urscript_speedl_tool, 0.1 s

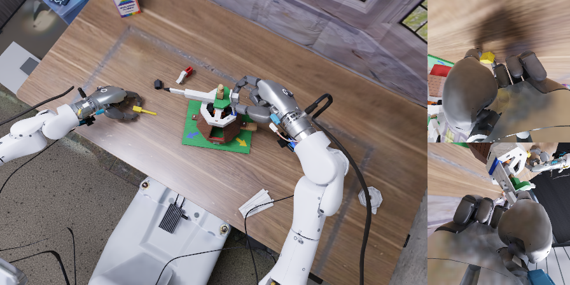R 57 670 277, -74 65 16, -21 0 -98, 24, tips -36 -149 236, -34 -181 237, -13 -152 139, 9 -147 136, 26 -157 126. L -281 945 342, 52 85 -11, 21 0 98, 27, tips -35 140 238, -35 175 237, -12 143 142, 9 141 144, 23 151 131. Camera 956, 0 97 23, 100 0 0

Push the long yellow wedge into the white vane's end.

speedl(in_tool([0.000, 0.000, 0.000, -0.02, 0.04, -0.03]), a=5) # right
rq_move(255) # right
set_thumb([0.000, 0.000, 0.000]) # right
set_index([0.000, 0.000, 0.000]) # right
set_middle([0.000, 0.000, 0.000]) # right
set_ring([0.000, 0.000, 0.000]) # right
set_little([0.000, 0.000, 0.000]) # right
speedl(in_tool([0.000, 0.000, 0.000, 0.00, 0.00, 0.00]), a=5) # left
rq_move(255) # left
set_thumb([0.000, 0.000, 0.000]) # left
set_index([0.000, 0.000, 0.000]) # left
set_middle([0.000, 0.000, 0.000]) # left
set_ring([0.000, 0.000, 0.000]) # left
set_little([0.000, 0.000, 0.000]) # left
